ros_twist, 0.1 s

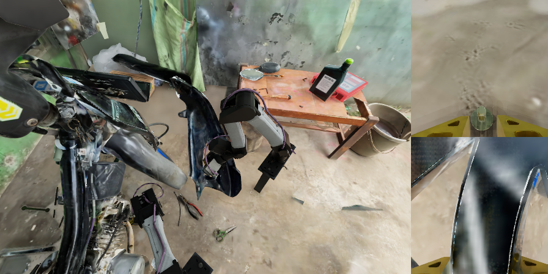R 260 -137 252, 47 32 -83, 85 11 52, 35. L 443 309 25, 46 76 -46, 85 -52 -1, 16. Camera -28 231 1151, 38 -45 -81, -76 -64 0

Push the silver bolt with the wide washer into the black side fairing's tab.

right_twist: {linear: {x: 0.000, y: 0.000, z: 0.000}, angular: {x: 0.00, y: 0.00, z: 0.00}}
right_gripper: {position: 0.000}
left_twist: {linear: {x: 0.011, y: 0.019, z: -0.009}, angular: {x: 0.00, y: 0.00, z: 0.00}}
left_gripper: {position: 0.016}
